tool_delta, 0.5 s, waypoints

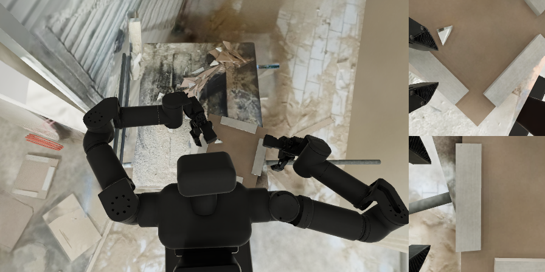R 318 1126 261, -17 98 5, 28 0 96, 108. L -7 1095 321, 15 95 -27, -87 0 -49, 50. Camera 1164, -1 95 30, 100 1 0

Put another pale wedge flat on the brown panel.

R500500500500500500500 L464521498481493566473
